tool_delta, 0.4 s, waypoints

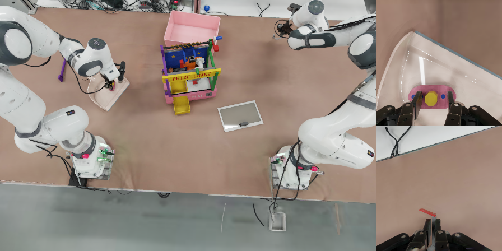R 595 1001 951, 3 90 43, 96 10 -27, 7. L -451 1055 617, -17 99 1, -3 0 -100, 38. Camera 1090, 1 95 32, 100 -1 0

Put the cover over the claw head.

R500500500500500501493 L501495501500499499501
